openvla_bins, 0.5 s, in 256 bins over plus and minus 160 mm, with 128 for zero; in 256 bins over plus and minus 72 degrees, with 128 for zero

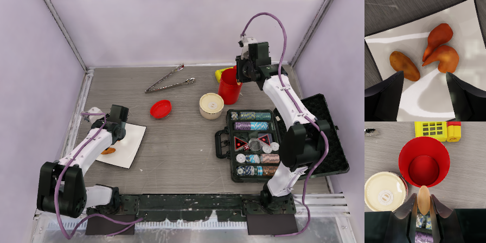R 240 -192 950, -13 -33 94, 98 -18 7, 16. L -314 66 976, -57 1 82, 57 -71 41, 57. Camera 971, -3 -50 -87

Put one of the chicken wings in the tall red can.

120 98 173 118 130 127 0 111 114 169 132 126 135 167
